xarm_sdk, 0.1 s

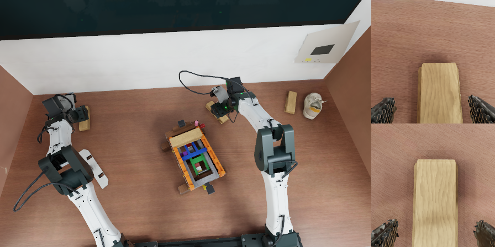R 584 -150 44, 43 25 -86, 51 -86 1, 64. L 609 532 48, 70 10 -71, 15 -99 1, 63. Camera 57 43 865, 48 -3 -88, -7 -100 -1
right.set_servo_cartesian([583.6, -150.2, 44.1, 179.6, -30.2, 31.1])
right.set_gripper_position(594)
left.set_servo_cartesian([609.5, 531.9, 48.4, 179.6, -45.1, 8.8])
left.set_gripper_position(590)

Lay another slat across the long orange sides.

right.set_servo_cartesian([584.6, -147.2, 35.8, 179.9, -29.9, 30.9])
right.set_gripper_position(596)
left.set_servo_cartesian([613.1, 526.6, 34.1, 179.5, -44.6, 8.5])
left.set_gripper_position(596)
